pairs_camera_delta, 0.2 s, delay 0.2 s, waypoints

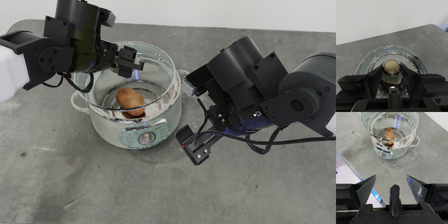R 66 34 495, -33 24 91, 76 -51 41, 85. L -100 -123 599, 33 -18 93, 91 33 -26, 45. Camera 616, 0 -62 -79

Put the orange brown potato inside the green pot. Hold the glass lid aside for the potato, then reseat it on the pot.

R: position x=+6 y=+3 z=-10 rotation rx=+0.3 ry=+0.1 rz=+0.5 grip=+1 | L: position x=+14 y=+16 z=+20 rotation rx=+0.3 ry=+1.0 rz=+1.3 grip=-20
